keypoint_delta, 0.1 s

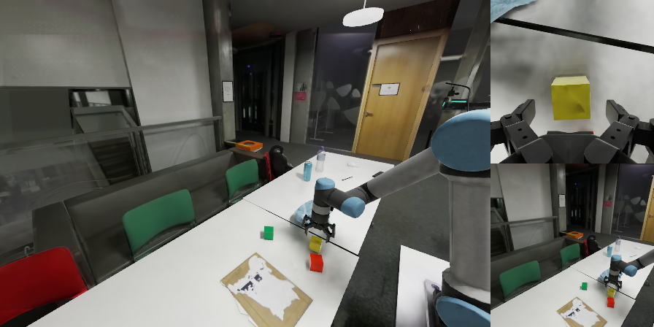R 333 652 688, 0 100 0, 84 0 -54, 85. Camera 720, -1 36 93, 100 2 0

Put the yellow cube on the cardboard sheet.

R501514500505500492491502507
